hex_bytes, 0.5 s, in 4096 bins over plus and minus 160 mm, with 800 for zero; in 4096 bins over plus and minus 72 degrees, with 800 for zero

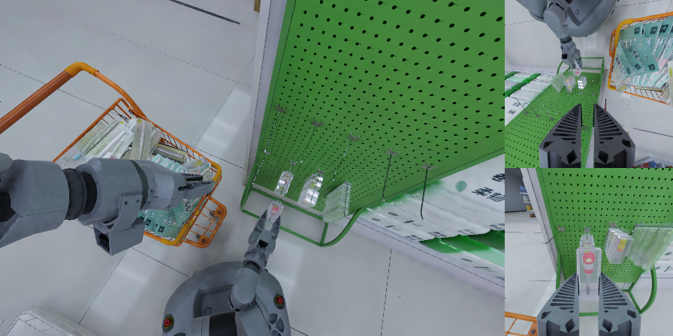R 151 865 172, 38 47 80, 91 -3 -42, 48. L -76 440 162, 45 81 38, -85 26 46, 28. Base. Camera 1431, 7 91 42, 100 -8 0

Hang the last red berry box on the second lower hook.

8367DF8DF7FB80B812F4A80380A7FF8047FF7F5BFA800800800
